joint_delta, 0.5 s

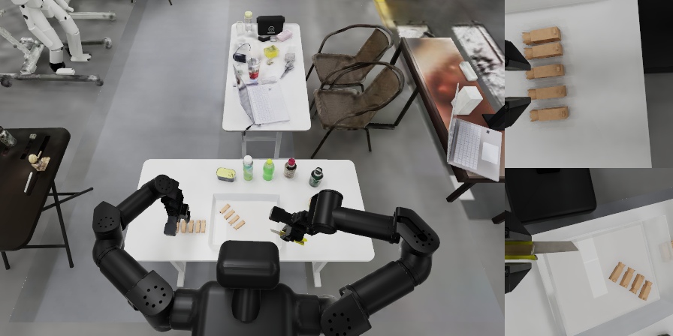R joints -111 -60 114 -137 -88 57 2, 321 -138 248, 12 32 -94, 97 -25 3, 23. L joints -78 55 -100 -78 -45 -59 -44, 423 323 106, 0 1 -100, 4 100 1, 29. Camera -91 -18 1378, 54 2 -84, 4 -100 0

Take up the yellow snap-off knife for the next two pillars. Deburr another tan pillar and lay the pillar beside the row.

R500500500500500500500477 L476439501470555495434500
